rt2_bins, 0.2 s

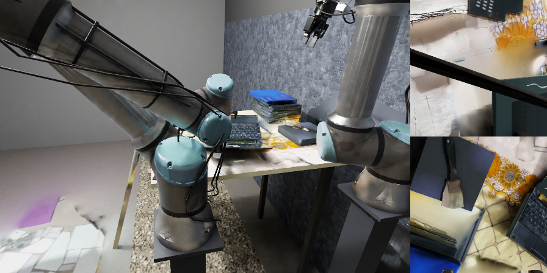R 517 -316 424, 13 29 -95, -46 87 21, 66. L 287 143 66, 45 -10 -88, 86 -20 47, 50. Camera -443 336 462, 89 -18 -41, -20 -98 0

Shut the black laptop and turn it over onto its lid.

0 157 159 102 136 146 160 64 128 128 128 128 128 128 108
